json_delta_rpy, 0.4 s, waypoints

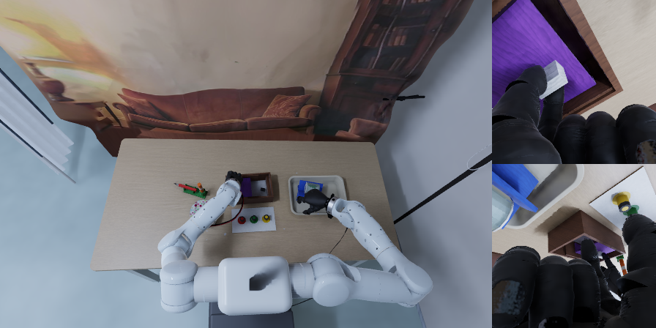R 358 -265 171, -25 62 -74, -95 -30 7, 43, tips 1 -123 192, 2 -174 196, -5 -135 119, 4 -134 105, 26 -135 103. L 528 45 65, -11 -29 -95, 99 2 -12, 11, tips 23 140 187, 22 163 182, -2 143 106, 14 142 90, 39 133 86. Camera -103 27 1410, 50 -2 -87, -4 -100 0

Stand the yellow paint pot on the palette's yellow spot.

{"right": {"position": {"x": 0.1, "y": -0.2, "z": 0.0}, "rotation": {"roll": 0.1, "pitch": 0.0, "yaw": -0.1}, "grip": 0.50, "thumb": {"thumb_x": 0.2, "thumb_y": -0.1, "thumb_z": -0.1}, "index": {"index_x": 0.1, "index_y": 0.3, "index_z": -0.1}, "middle": {"middle_x": -0.1, "middle_y": 0.0, "middle_z": -0.1}}, "left": {"position": {"x": -0.8, "y": 0.2, "z": -10.8}, "rotation": {"roll": 0.0, "pitch": 0.1, "yaw": 0.1}, "grip": 0.00, "thumb": {"thumb_x": -0.4, "thumb_y": 0.1, "thumb_z": 0.1}, "index": {"index_x": -0.2, "index_y": 0.5, "index_z": 0.4}}}
